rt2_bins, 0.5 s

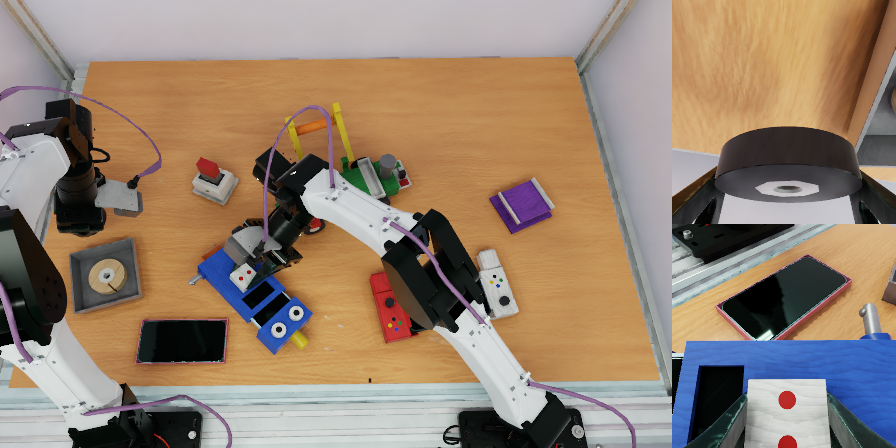R 250 147 66, -59 63 -50, 70 71 6, 36. L 361 443 70, -5 34 -94, -98 -22 -2, 64. Camera 0 -3 863, 40 -1 -92, -1 -100 1

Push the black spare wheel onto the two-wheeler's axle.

0 128 128 128 128 128 128 198 99 95 134 77 105 154 121
